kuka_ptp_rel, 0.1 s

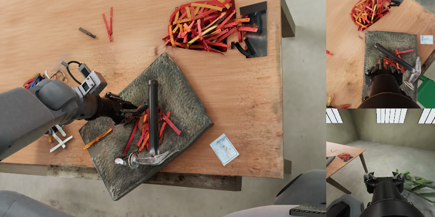R joints -131 50 110 122 50 -36 -55, 297 -458 254, 76 28 -59, 37 -93 2, 90. L joints 93 37 0 -99 -72 3 25, 313 514 26, 9 -11 -99, -76 -65 0, 29. Camera 145 -39 874, 18 48 -86, 5 -88 -47

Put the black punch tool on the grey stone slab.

L: PTP_REL {A1 0.26, A2 -0.15, A3 -0.21, A4 0.17, A5 0.06, A6 0.01, A7 -0.03}
L: GRIP(27.9)
